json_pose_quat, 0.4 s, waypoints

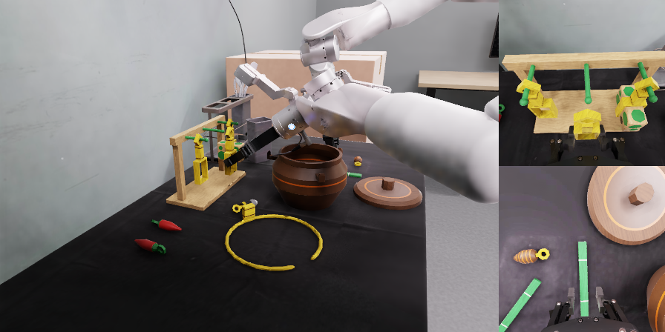R 465 -173 58, -20 -1 -98, -6 100 0, 31. L 640 39 89, 80 3 -59, 4 -100 0, 34. Camera 275 695 364, 42 -83 -37, -90 -44 -2
{"right": {"position": [0.465, -0.173, 0.058], "rotation": [0.101, 0.029, -0.994, 0.001], "gripper": 0.031}, "left": {"position": [0.640, 0.039, 0.089], "rotation": [0.007, -0.893, -0.017, -0.451], "gripper": 0.034}}

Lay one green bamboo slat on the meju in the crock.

{"right": {"position": [0.465, -0.173, 0.057], "rotation": [0.102, 0.029, -0.994, 0.001]}, "left": {"position": [0.656, 0.037, 0.090], "rotation": [0.007, -0.892, -0.016, -0.451], "gripper": 0.030}}
